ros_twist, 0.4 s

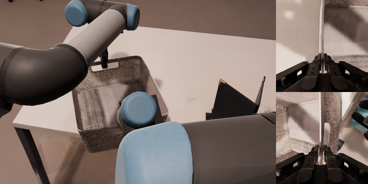R 523 132 140, 52 28 -81, -69 -42 -59, 12. L 811 299 141, -9 -8 -99, -87 -49 12, 7. Camera -61 -50 811, 73 18 -66, 24 -97 0

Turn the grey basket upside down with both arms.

right_twist: {linear: {x: -0.023, y: -0.049, z: 0.085}, angular: {x: -0.08, y: -0.63, z: 0.68}}
right_gripper: {position: 0.000}
left_twist: {linear: {x: -0.120, y: 0.078, z: 0.085}, angular: {x: -0.66, y: 0.19, z: 0.27}}
left_gripper: {position: 0.000}
